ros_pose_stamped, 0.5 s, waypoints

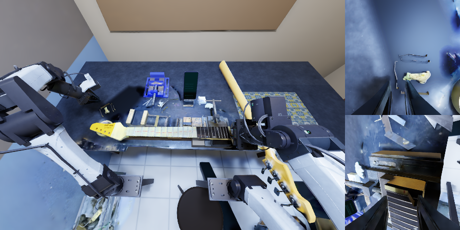R 205 -243 130, 40 0 -92, -92 1 -40, 37. L 406 442 85, 30 -32 -90, -77 -64 -3, 19. Camera 35 0 570, 49 3 -87, 3 -100 -2
right_pose: {position: {x: 0.2052, y: -0.2434, z: 0.1299}, orientation: {x: -0.690, y: 0.695, z: -0.145, w: 0.143}}
right_gripper: {position: 0.0370}
left_pose: {position: {x: 0.4058, y: 0.4421, z: 0.0850}, orientation: {x: 0.881, y: -0.415, z: 0.211, w: 0.082}}
left_gripper: {position: 0.0191}

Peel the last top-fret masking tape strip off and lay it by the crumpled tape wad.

right_pose: {position: {x: 0.1996, y: -0.2427, z: 0.1247}, orientation: {x: -0.690, y: 0.692, z: -0.147, w: 0.152}}
right_gripper: {position: 0.0224}
left_pose: {position: {x: 0.3868, y: 0.3949, z: 0.1518}, orientation: {x: 0.844, y: -0.437, z: 0.295, w: 0.096}}
left_gripper: {position: 0.0289}
